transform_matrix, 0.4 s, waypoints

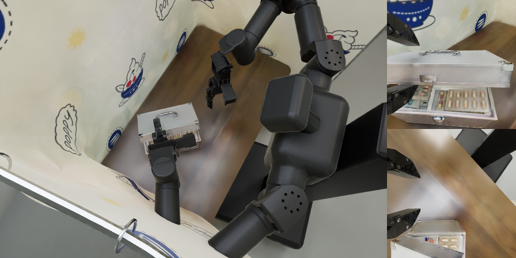R 291 -132 189, -12 18 -98, 79 62 2, 59. L 471 77 216, 40 -52 -75, -45 60 -66, 73. Camera 198 358 1292, 12 -30 -95, -92 -38 0
right matrix: -0.608 0.785 -0.118 0.291 0.764 0.619 0.181 -0.132 0.215 0.020 -0.976 0.189; gripper: 0.059
left matrix: -0.796 -0.450 0.404 0.471 -0.605 0.599 -0.525 0.077 -0.006 -0.662 -0.749 0.216; gripper: 0.073

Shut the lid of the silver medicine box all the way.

right gripper: 0.060
left matrix: -0.793 -0.433 0.428 0.452 -0.609 0.562 -0.560 0.099 0.002 -0.705 -0.710 0.171; gripper: 0.072
